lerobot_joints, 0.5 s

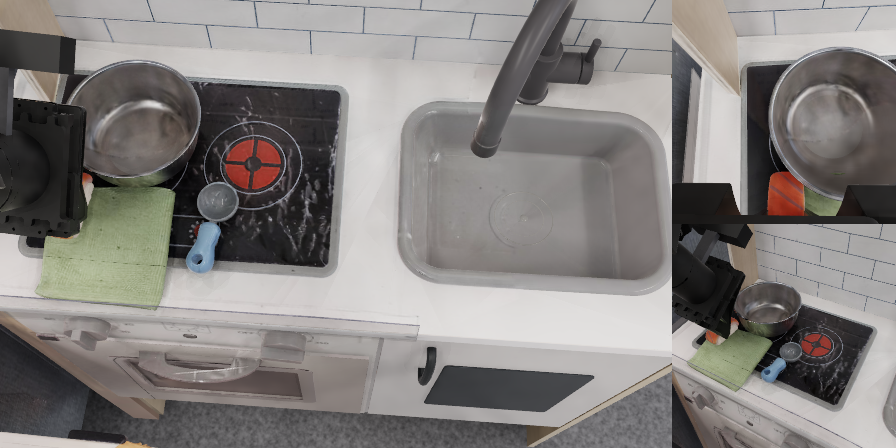R joints 25 100 52 -12 15 24, 337 127 89, 54 -3 -84, -6 -100 0, 25. Camera 84 -128 675, 40 3 -91, 7 -100 0
{"j1.pos": 24.8, "j2.pos": 100.1, "j3.pos": 51.9, "j4.pos": -12.3, "j5.pos": 15.0, "j6.pos": 24.3, "grip.pos": 34}

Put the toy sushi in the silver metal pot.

{"j1.pos": 22.3, "j2.pos": 92.3, "j3.pos": 60.7, "j4.pos": -27.1, "j5.pos": 9.1, "j6.pos": 13.5, "grip.pos": 25}
